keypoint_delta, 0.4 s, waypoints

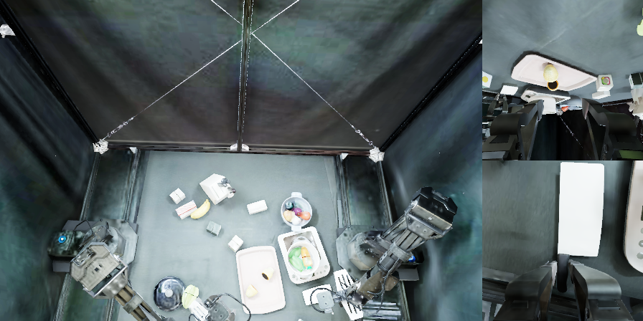R 380 1220 72, -9 100 -2, -23 0 97, 14. L -11 1127 42, 54 65 54, -71 -1 71, 52. Camera 1241, 3 90 44, 100 -3 0

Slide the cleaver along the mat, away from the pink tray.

R511507526499501517505500490 L500500500497500503503500497
